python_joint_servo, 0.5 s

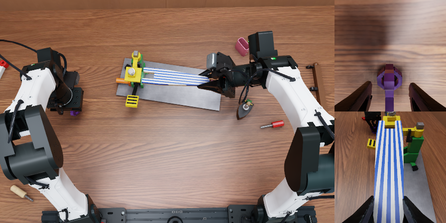R joints 5 104 76 -42 -58 -69, 374 -79 168, 11 86 -50, 99 -12 2, 30. L joints 13 114 77 -53 0 14, 351 330 32, 0 -1 -100, -1 -100 1, 41. Camera 27 32 912, 33 -1 -95, -2 -100 0
right.servo_j([0.085, 1.814, 1.321, -0.735, -1.018, -1.199])
right.gripper.move(0.030)
left.servo_j([0.219, 1.989, 1.348, -0.924, 0.000, 0.240])
left.gripper.move(0.041)

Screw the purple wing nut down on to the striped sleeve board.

right.gripper.move(0.000)
left.servo_j([0.219, 1.995, 1.339, -0.916, -0.012, 0.231])
